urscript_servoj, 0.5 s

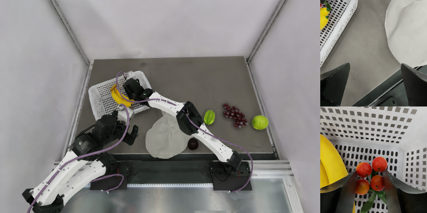R joints 53 155 140 -19 21 12, 454 215 60, 74 41 -54, 49 -87 1, 42. L joints -41 30 41 -47 -2 -1, 155 185 187, 64 -49 -60, -61 -79 0, 87. Camera -163 18 963, 49 3 -87, 0 -100 -3
servoj([0.9335, 2.7112, 2.4396, -0.3251, 0.3647, 0.2165]) # right
rq_move(130) # right
servoj([-0.7086, 0.5182, 0.7130, -0.8251, -0.0412, -0.0150]) # left
rq_move(0) # left

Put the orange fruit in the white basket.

servoj([0.9223, 2.7178, 2.4172, -0.2260, 0.3366, 0.1671]) # right
rq_move(255) # right
